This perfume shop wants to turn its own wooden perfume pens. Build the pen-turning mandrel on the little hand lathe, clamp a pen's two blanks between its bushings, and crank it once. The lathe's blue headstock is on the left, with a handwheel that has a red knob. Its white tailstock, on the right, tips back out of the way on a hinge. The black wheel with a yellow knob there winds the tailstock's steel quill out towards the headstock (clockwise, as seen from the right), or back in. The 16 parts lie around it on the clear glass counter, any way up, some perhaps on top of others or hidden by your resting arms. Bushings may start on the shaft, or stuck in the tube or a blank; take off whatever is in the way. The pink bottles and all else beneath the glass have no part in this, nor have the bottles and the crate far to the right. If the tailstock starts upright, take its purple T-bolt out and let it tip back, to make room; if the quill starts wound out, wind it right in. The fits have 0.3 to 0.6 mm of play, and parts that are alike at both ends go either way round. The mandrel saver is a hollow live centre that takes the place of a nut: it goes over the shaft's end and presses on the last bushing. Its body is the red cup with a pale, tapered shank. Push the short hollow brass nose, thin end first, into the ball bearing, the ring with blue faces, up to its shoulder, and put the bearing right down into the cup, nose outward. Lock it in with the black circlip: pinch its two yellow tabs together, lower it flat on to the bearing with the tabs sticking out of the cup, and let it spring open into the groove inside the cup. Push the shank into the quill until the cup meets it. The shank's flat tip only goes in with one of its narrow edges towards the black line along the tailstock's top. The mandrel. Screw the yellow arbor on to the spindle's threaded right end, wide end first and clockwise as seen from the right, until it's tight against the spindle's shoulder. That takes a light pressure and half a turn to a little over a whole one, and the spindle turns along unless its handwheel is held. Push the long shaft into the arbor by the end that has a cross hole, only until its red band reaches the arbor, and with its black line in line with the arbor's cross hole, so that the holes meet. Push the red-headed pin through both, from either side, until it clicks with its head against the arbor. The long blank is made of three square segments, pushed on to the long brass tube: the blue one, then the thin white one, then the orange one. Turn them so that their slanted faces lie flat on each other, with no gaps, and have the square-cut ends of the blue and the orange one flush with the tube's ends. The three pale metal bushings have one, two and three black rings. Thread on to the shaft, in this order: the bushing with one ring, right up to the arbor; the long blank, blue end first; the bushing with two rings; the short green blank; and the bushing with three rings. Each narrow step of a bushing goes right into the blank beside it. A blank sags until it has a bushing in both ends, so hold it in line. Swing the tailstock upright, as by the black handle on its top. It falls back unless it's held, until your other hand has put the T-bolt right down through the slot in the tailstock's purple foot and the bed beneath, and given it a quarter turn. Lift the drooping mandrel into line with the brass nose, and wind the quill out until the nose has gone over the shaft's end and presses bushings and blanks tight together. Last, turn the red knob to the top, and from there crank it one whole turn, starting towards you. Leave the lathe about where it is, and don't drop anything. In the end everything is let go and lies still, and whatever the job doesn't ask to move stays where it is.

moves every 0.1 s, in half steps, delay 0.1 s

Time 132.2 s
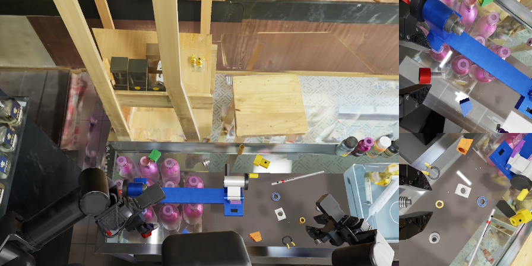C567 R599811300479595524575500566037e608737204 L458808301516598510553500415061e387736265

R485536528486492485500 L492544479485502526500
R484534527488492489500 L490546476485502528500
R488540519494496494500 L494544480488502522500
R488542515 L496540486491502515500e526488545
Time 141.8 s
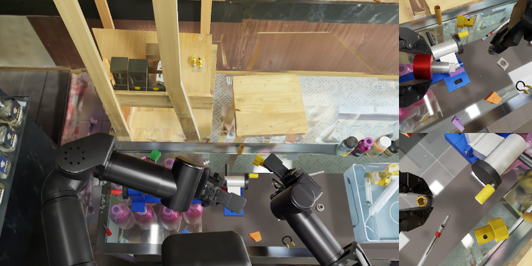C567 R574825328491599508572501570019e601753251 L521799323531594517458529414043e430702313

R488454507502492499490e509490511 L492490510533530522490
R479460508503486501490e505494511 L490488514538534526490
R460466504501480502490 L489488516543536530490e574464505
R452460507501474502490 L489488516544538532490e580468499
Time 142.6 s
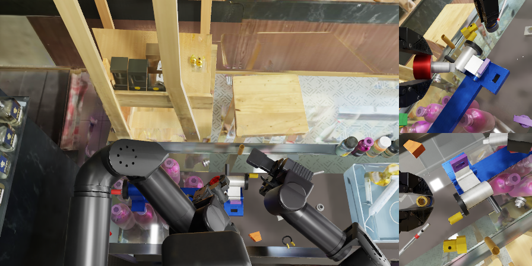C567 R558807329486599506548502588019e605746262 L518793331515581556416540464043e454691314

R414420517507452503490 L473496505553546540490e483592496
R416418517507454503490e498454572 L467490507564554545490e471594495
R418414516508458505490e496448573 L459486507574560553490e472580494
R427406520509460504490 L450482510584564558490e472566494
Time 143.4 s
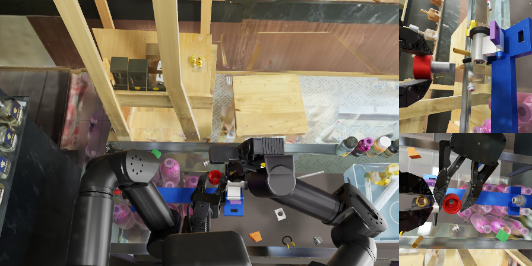C567 R527776333477597500491498600019e601733284 L516789336525550583403510523043e450705313

R458456512507478503490 L467496519541526528490
R455472512507476503490 L480500513520512516490
R454492505504476502490 L493500504509506506490e466512498
R455500507505478504490e488480522 L497500502e453518497
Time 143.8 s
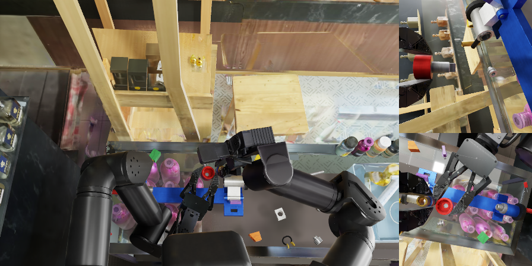C567 R518769334475597499474494596019e598727291 L511787338534532588410485540043e446707313

R465510505504484502490e497474518 L492504503
R482514509504490500490 L496504500
R490522504 Le464516495
R493528500 Le454522491
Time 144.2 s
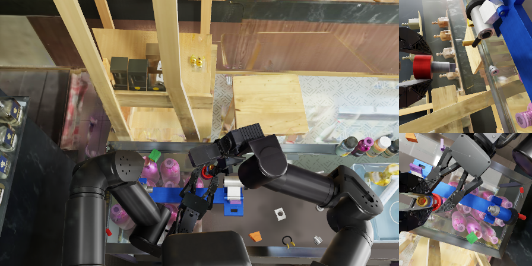C567 R512771336474596499464491593019e597725293 L511787339534531589410484540043e441709313

R498520497e504490502 L492504498
R499510498e505486504 L496504498
R505498504 L498502497
hold
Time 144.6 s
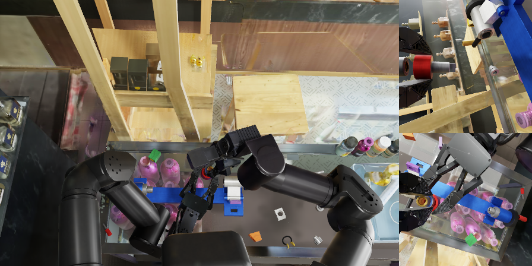C567 R511774335473596498464491593019e597725294 L511787339534532589410484540043e436711312

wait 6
R501504502498500501490
R499506503498500504490
R500508504
R500508504498500504490e510494496
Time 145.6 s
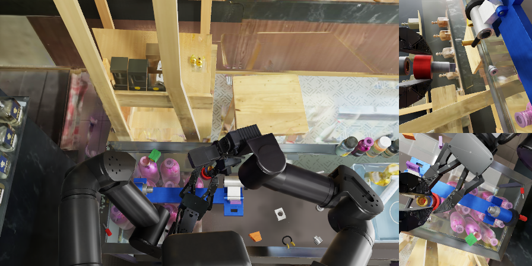C567 R511774336473596498464491593019e597725293 L510788338534532589410484540043e436712312

R500506504499498506490e511492498
R505506508500500504490
R503506505
R500508504498500504490
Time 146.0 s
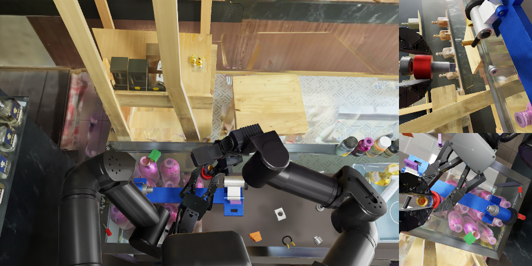C567 R511776337470595498464491593019e599724292 L510788338534532589410484540043e436712312

R499506503
R501504502
hold
hold
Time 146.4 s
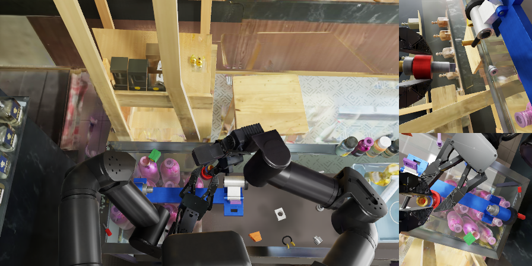C567 R511777337468595497464491593019e599725292 L510788338534532589410484540043e436712312

hold
R500500500498500501490
R499498498
R497502499
R497506499
R497508499
R499510498
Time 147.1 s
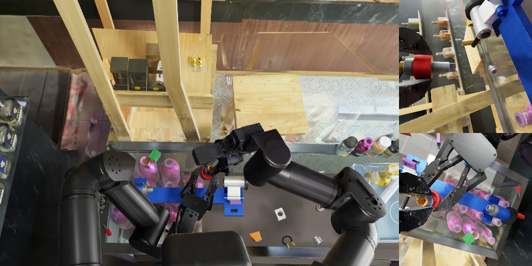C567 R511777337468595496464492593019e599725292 L510788338534532589410484540043e436712312

R499510498
R499506498
hold
hold
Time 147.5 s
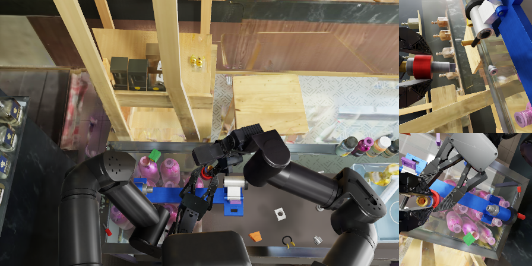C567 R511778337468595496464491593019e599726291 L510788338533532589410484540043e436712312

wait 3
R499500498
R501496497
R499496498
hold
hold
R501498497
R502500499
hold
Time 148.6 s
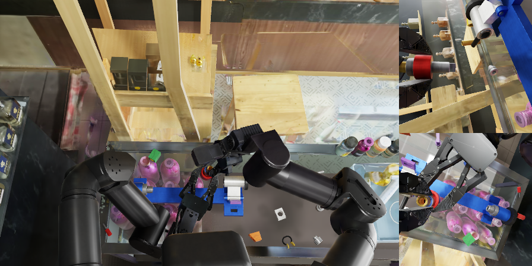C567 R511778337468595496464492593019e599726292 L510788338534532589410484540043e436712312

R503500501
R504502502
R502502503
hold
R498500501
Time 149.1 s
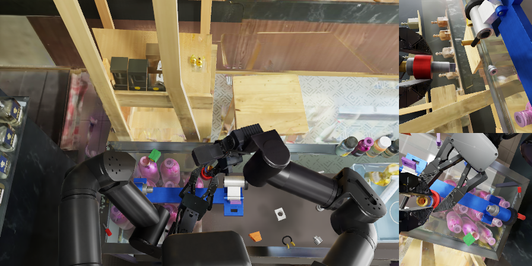C567 R511778337468595496464492593019e599726292 L510788338533532589410484540043e436712312

hold
R497502499
R499506498
R499504498
R499504498
R499504498
R499504498
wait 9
R502496499
R502486499
R502488499
R501492502 L497502502
R501496502 L496506500
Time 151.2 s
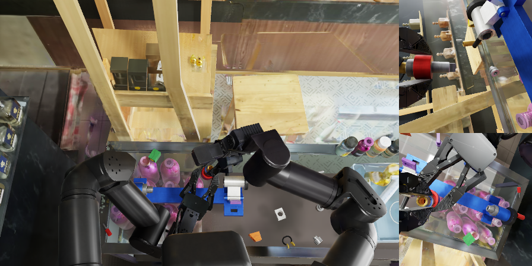C567 R511777337468595496464492593019e599725292 L511787338534531589410485540043e436712312

R501496502 L496504500
R501496502 L496504500
R501496502 L496506500
R501496502 L494506499
L494506499
L494506499
L494506499
L494506499
L494506499
L497504499
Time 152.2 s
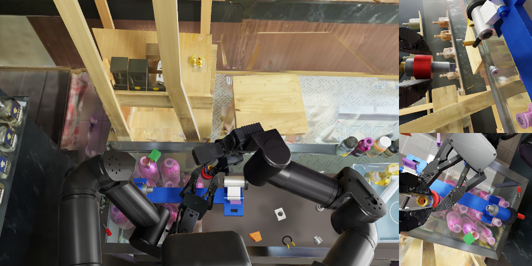C567 R511777337468595496464492593019e599725292 L511787339534531589410484540043e436711312

L497504499
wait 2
R500498500
R502498499502500499490
R500502500
R500506500
R499510498
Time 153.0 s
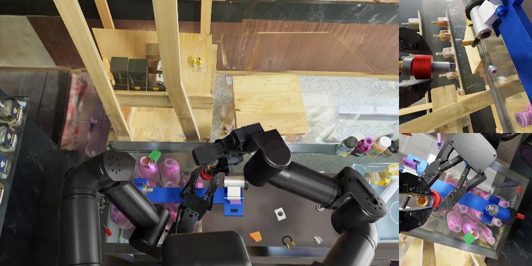C567 R511776337468595497464491593019e599725292 L510788338534532589410484540043e436712312

R499512498
R499512498
R499508498
R497506499
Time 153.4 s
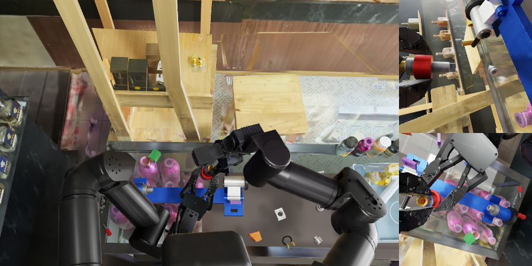C567 R511777337468595497464491593019e599725292 L510788338534532589410484540043e436712312

R497504499
R499504498
R499504498
R499504498
R499504498
R499504498
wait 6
R499498498
R497496499501500497490
R497496499
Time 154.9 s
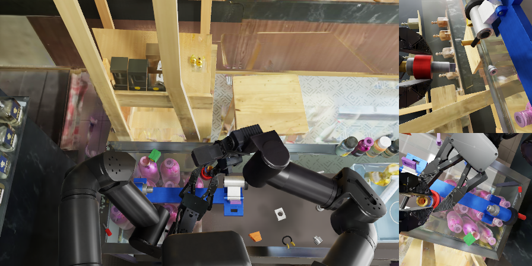C567 R511778337469595497464491593019e599726292 L510788338534532589410484540043e436712312

R497496499
hold
R500498500
R503500501
hold
R504500502
R504500502
R502500503
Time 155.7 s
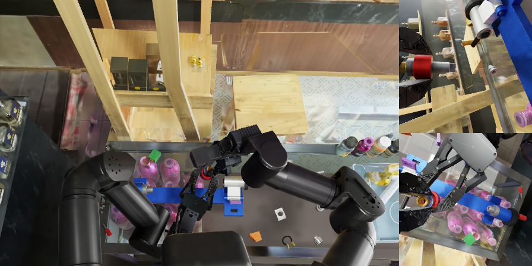C567 R510778337469595497464491593019e598725292 L510788338534532589410484540043e436712312

R500500504
hold
R498500501
R500502500
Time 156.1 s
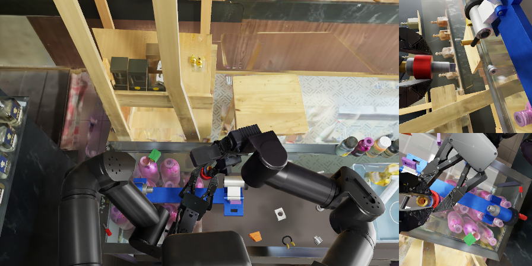C567 R510778337469595497464491593019e598725292 L510788338533532589410484540043e436712312

R500504500e504492502
R501504502e504492502
R504502502 L503498501
R504502502 L503496501
R504502502 L503496501
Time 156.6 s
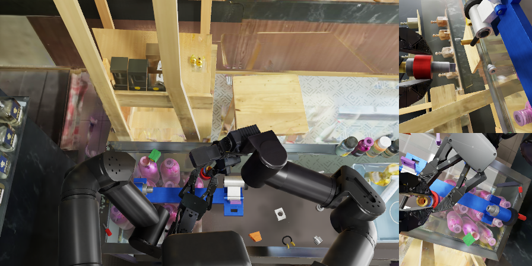C567 R510778337469595497464491593019e598724293 L510788339533532589410484540043e436712312

R504502502 L503498501
R504502502 L503498501
R503502501 L503498501
L503498501
L502498499
L502498499
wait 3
R502494499
R502488499
R502490499
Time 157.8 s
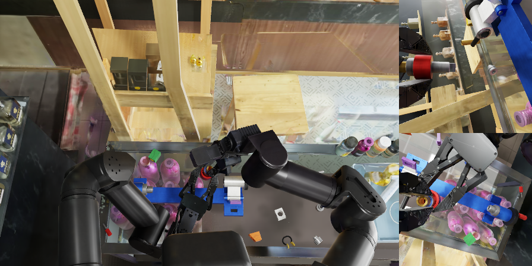C567 R510778337469595497464491593019e599724293 L510788339534532589410484540043e436712312

R501492502
R501494502
R500494500
R500496500
R501496502
R501496502
R498496501
R498496501
R498494501
R500494500
R500496500
R498496501
R501494502
R501492502504500502490
R501496502
R500500500
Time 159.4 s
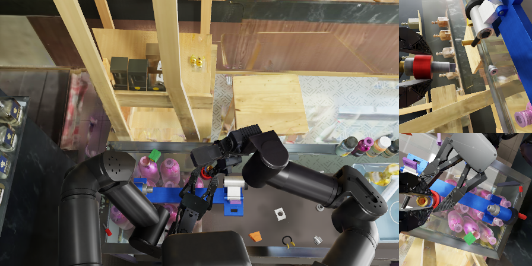C567 R511777337469595498464491593019e599724292 L510788339534532589410484540043e436712312

R498504501
R498504501
R498504501
hold
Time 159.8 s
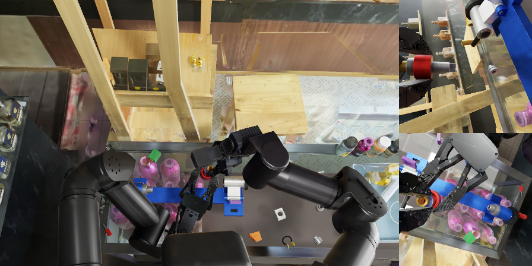C567 R511778337469595498464490593019e599724292 L510788339533532589410484540043e436712312

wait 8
R498506501
R496514500
R496520500 L503498501
R496524498 L506494501
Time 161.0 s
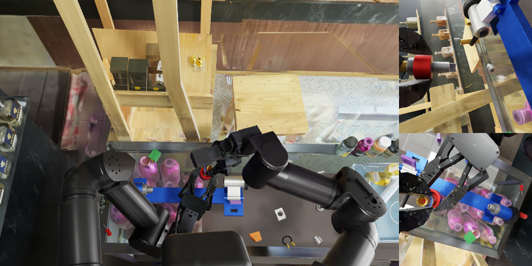C567 R510779338468595499464489593019e599725292 L509789339532533589410483539043e436712312

R498524497 L509492499
R500526496 L512490500
R501524497 L513488499
R502520496 L516486499
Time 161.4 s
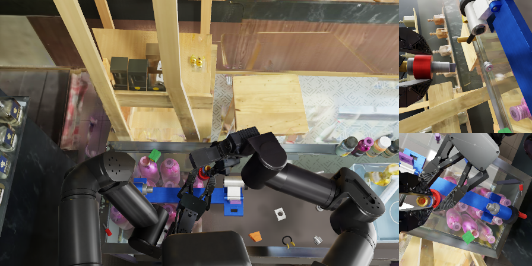C567 R509780338468595499463488592019e598726292 L508790339531534589409482538043e436712312

R504518495 L516484499501504494490
R505518497 L518482498501504494490
R505518497 L518482498501504494490
R504518495 L516482499501502494490
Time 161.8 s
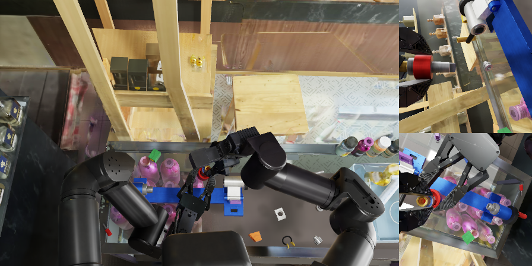C567 R509781338468595499463488592019e598726292 L508790339531534589409482538043e436712312

R505518497 L516482499501502494490
R505518497 L518482498501504494490
R507516496 L518482498501504494490
R507516496 L519482500501504494490
R505516497 L519482500501504494490
R504516495 L518482498501504494490
R504516495 L516482499501502494490
R507510496499496498490 L516482499503502493490
R507504496499492498490 L518482498503502493490
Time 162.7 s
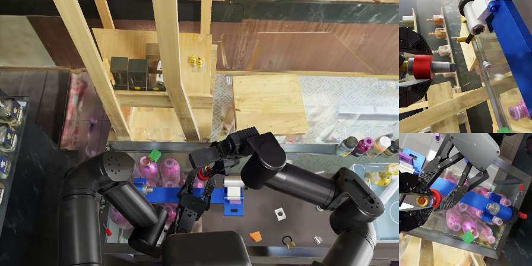C567 R509781338468595499463488592019e598726292 L508790339531534589409482538043e435712312

R507506496499494498490 L519482500501504494490
R505508497 L517484501
R504510495499506498490 L514484500
R504510495496510498490 L514486500
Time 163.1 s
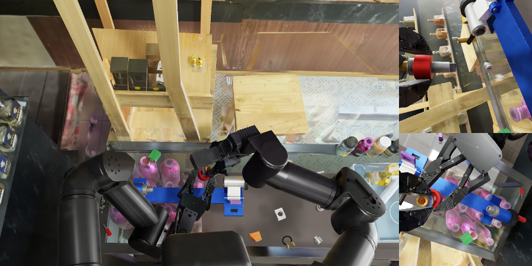C567 R509780338468595499460488591019e599725292 L508790339532534589410483539043e436712312

R502512496496512498490 L513486501
R502512496494514499490 L512486500
R503512498497508499490 L513486501
R503514498 L513486501
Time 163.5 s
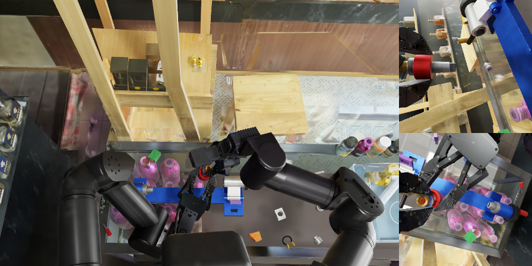C567 R509780338468595499467490594019e598726292 L508790338532534589410483539043e436712312

R502514496500496500490 L513486501
R502512496500492500490 L514484500
R504512495 L514484500
R505512497 L514484500
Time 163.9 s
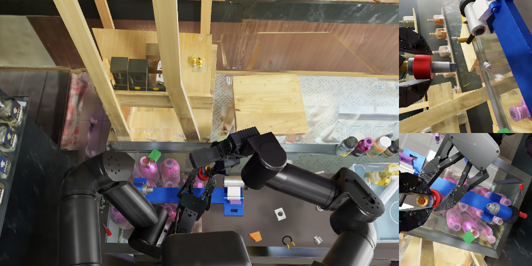C567 R509780338468595499464488592019e598726292 L508790339531534589409483539043e435712312

R504512495 L514484500502502496490
R504512495 L514484500502502496490
R505512497 L514484500
R504512495 L514484500502502496490
R505512497 L514486500502502496490
R505512497 L514486500502502496490
R505512497 L514486500501504494490
R505512497 L514486500501504494490
R504512495 L514486500
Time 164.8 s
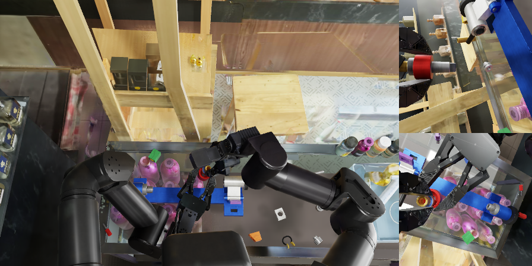C567 R509780338468595499463488592019e599726292 L508790338531534589409483539043e436712312

R504512495 L514484500
R502512496 L514484500
R504508495499496498490 L514486500
R505504497501492497490 L514486500
R504506495501494497490 L514486500
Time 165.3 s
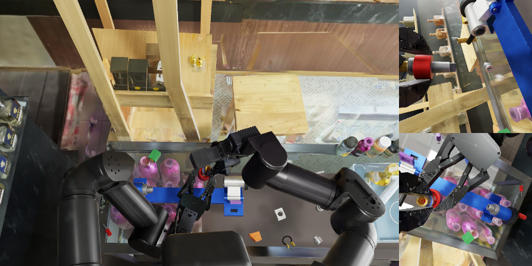C567 R509780338468595499462488592019e599726292 L508790339532534589410483539043e435712312

R504508495 L512488500
R504510495497504499490 L512488500
R502510496497510499490 L512488500
R502510496494514499490 L510488501
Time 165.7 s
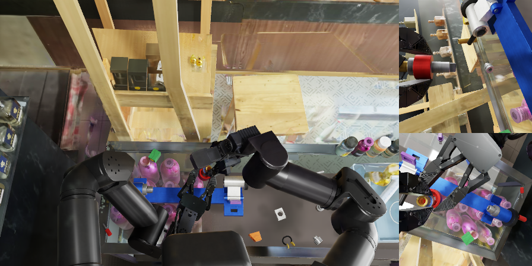C567 R510780338468595499462488592019e599725292 L509789338532534588410483539043e435712312

R502512496494514499490 L510488501
R501512497497508499490 L510490501
R501512497 L510490501
R502512496500496500490 L510488501
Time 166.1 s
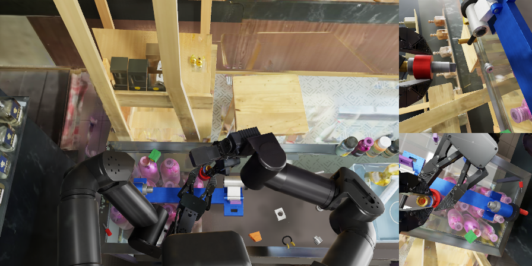C567 R510780338468595499468490594019e598726292 L509789339532534588410483539043e435712312

R502512496500490500490 L510488501
R502512496499494498490 L512488500
R502512496 L512488500
R502512496 L512488500
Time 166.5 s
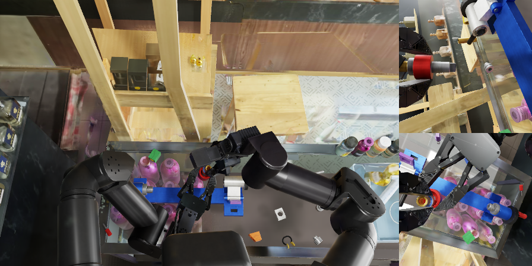C567 R509780338468595499464489592019e599726292 L508789339532534588410483539043e435712312

R502512496 L512488500
R502512496 L512488500
R502512496 L512488500
R502512496 L512488500
R502512496 L512488500
R502512496 L512488500
R502512496 L512488500
R502512496 L512488500
R502512496 L512488500
R502512496 L512488500
R504508495499496498490 L512488500
R504504495502490499490 L512488500
R504504495500492500490 L512488500
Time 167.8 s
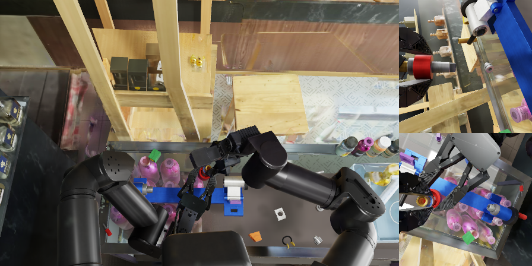C567 R509780338468595499462488592019e599725292 L509789339532534588410483539043e435712312

R504506495 L512490500
R502508496497506499490 L509490499
R502510496496512498490 L509492499
R501510497496514498490 L507492500
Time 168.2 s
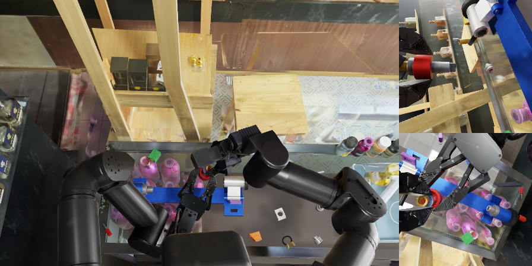C567 R510779338468595498462489592019e599725292 L509789338533533588410483540043e435711312

R501512497497512499490 L507492500
R501512497497508499490 L507492500
R501512497 L507492500
R500512496499496498490 L507492500
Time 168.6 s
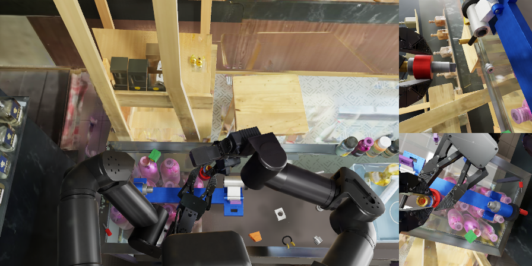C567 R510779338468595499468490594019e598726292 L509789338532534588410483539043e435711312

R501512494502490499490 L509492499
R501512494500494500490 L509492499
R502512496 L510492501
R502512496 L510492501
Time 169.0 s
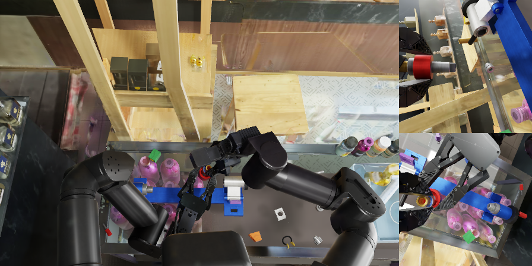C567 R510779338468595499464488593019e599725292 L509789339532534589410483539043e435711312

R502512496 L509492499
R502512496 L509492499
R502512496 L509492499
R502512496 L510492501
R502512496 L510492501
R502512496 L509492499
R502512496 L509492499
R502512496 L509492499
R502512496 L510492501
R502512496 L510492501
R502500496 L509492499
R502490499500500500490 L509492499
R503482493496498500490 L509492499
R503478489494498502490 L507496500
